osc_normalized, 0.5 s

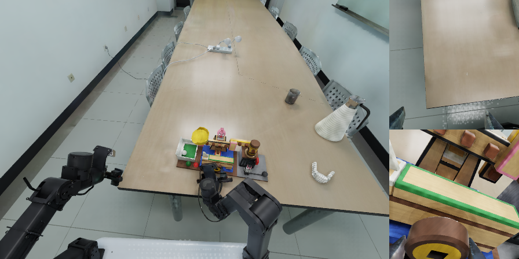R 367 -185 56, 94 -24 -25, -13 -91 39, 52. L 269 251 203, 66 -15 -73, -24 -97 -2, 67. Camera -64 -69 820, 67 0 -74, 2 -100 2

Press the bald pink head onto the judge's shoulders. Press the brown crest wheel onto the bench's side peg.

[0.010, -0.015, -0.017, 0.000, 0.000, -0.001, 0.77, 0.000, 0.000, 0.000, 0.000, 0.000, 0.000, -0.57]
